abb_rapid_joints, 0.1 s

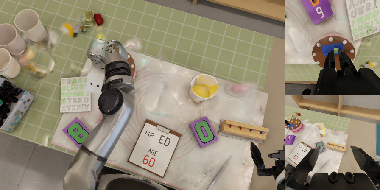R joints 39 -81 -77 -19 85 65 29, 235 -271 213, 71 32 -63, 38 -92 -4, 81. L joints -112 8 132 45 8 -60 71, 320 203 75, -2 1 -100, 3 100 1, 11. Camera 78 9 924, 24 8 -97, 31 -95 0
T_ROB_R: MoveAbsJ [39.3,-81.4,-76.5,-18.7,85.0,65.2,28.5], vmax, fine, tool0;
T_ROB_R: g_MoveTo 81.4;
T_ROB_L: MoveAbsJ [-112.1,7.5,131.5,45.4,8.4,-60.5,70.9], vmax, fine, tool0;
T_ROB_L: g_MoveTo 10.9;

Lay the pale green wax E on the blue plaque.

T_ROB_L: MoveAbsJ [-111.8,7.2,131.6,45.0,7.6,-59.8,70.0], vmax, fine, tool0;
T_ROB_L: g_MoveTo 0.0;
